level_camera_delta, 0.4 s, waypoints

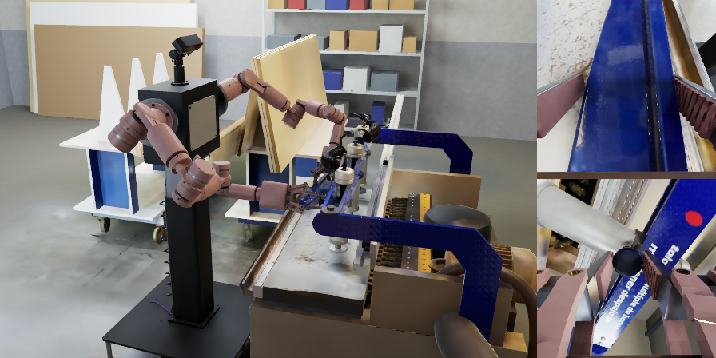R 160 620 1500, 96 1 -29, 14 -89 44, 32. L 230 789 2033, -26 77 -58, -92 0 40, 80. Camera 806, 0 34 94, 100 0 0

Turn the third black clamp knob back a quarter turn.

R499501499586500476490 L510501520500499500501
